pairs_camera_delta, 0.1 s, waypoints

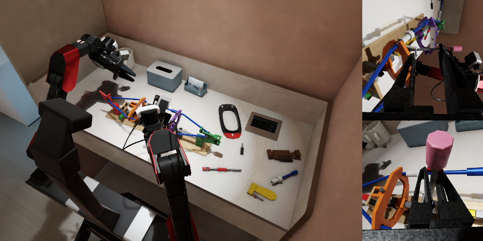R -86 -59 991, 6 -58 81, 91 36 20, 6. L -205 -185 1072, 85 52 7, 35 -46 -82, 28. Camera 854, 0 -67 -74

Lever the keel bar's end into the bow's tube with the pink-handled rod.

R: position x=-8 y=+2 z=+6 rotation rx=-1.2 ry=+2.0 rz=-1.7 grip=-6 | L: position x=+0 y=+0 z=+1 rotation rx=+0.6 ry=+0.0 rz=+0.4 grip=+1
